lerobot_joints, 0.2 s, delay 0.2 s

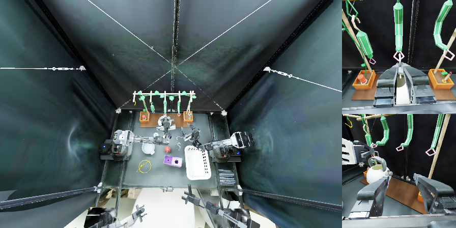R joints 3 -8 50 -110 70 137, 165 -115 259, 85 53 0, 53 -85 0, 55. L joints 1 19 0 81 91 -109, 222 54 289, 99 8 -15, 8 -100 -1, 3. Camera -217 19 1254, 44 -1 -90, 2 -100 2
{"right_j1.pos": 3.4, "right_j2.pos": -7.9, "right_j3.pos": 50.3, "right_j4.pos": -109.6, "right_j5.pos": 69.8, "right_j6.pos": 136.9, "right_grip.pos": 91, "left_j1.pos": 1.1, "left_j2.pos": 19.3, "left_j3.pos": -0.4, "left_j4.pos": 80.8, "left_j5.pos": 90.8, "left_j6.pos": -108.5, "left_grip.pos": 5}

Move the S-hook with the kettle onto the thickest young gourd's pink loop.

{"right_j1.pos": 3.4, "right_j2.pos": -7.9, "right_j3.pos": 50.3, "right_j4.pos": -109.6, "right_j5.pos": 69.8, "right_j6.pos": 136.9, "right_grip.pos": 91, "left_j1.pos": 1.0, "left_j2.pos": 20.8, "left_j3.pos": 1.8, "left_j4.pos": 80.3, "left_j5.pos": 90.3, "left_j6.pos": -112.1, "left_grip.pos": 0}
